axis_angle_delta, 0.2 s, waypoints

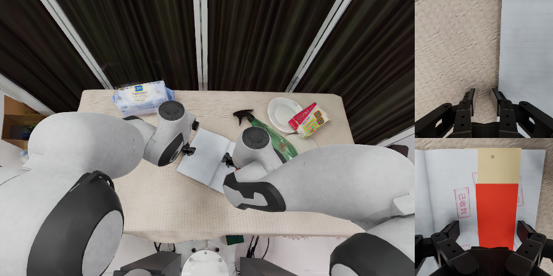R 431 -74 12, 0 0 -100, -38 -93 0, 82. L 491 164 21, 0 4 -100, -36 -93 -4, 25. Camera 199 33 862, 39 3 -92, 7 -100 0

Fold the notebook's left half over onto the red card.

right position: -0.1 0.2 -0.2; rotation: 0.98 0.19 -0.06 0.4; gripper: 8.2
left position: -0.8 -1.1 3.9; rotation: -0.94 0.34 0.00 18.5; gripper: 2.5
